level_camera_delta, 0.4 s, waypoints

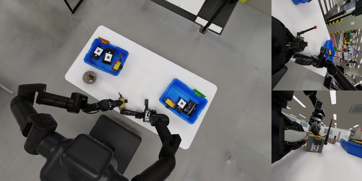R -112 1095 27, -98 9 15, 13 96 23, 40. L -115 1060 93, 82 54 19, 22 0 -98, 0. Camera 1152, 0 98 17, 100 0 0

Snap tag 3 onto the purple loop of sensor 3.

R500500500500500500501 L497504497499502501500
